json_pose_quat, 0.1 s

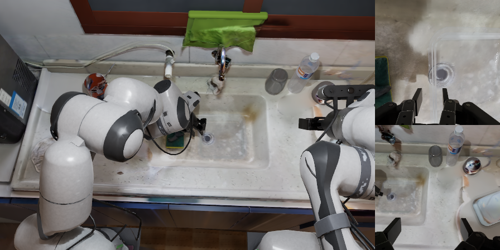R 345 -357 389, 45 -1 -89, 3 -100 2, 88. L 480 -19 -43, -10 -37 -93, 1 -93 37, 34. Camera -14 -10 1171, 40 3 -92, 4 -100 -1
{"right": {"position": [0.345, -0.357, 0.389], "rotation": [0.008, 0.973, 0.017, 0.232], "gripper": 0.088}, "left": {"position": [0.480, -0.019, -0.043], "rotation": [0.187, 0.981, -0.003, -0.049], "gripper": 0.034}}

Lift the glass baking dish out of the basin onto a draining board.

{"left": {"position": [0.478, -0.026, -0.058], "rotation": [0.184, 0.982, -0.003, -0.048]}}
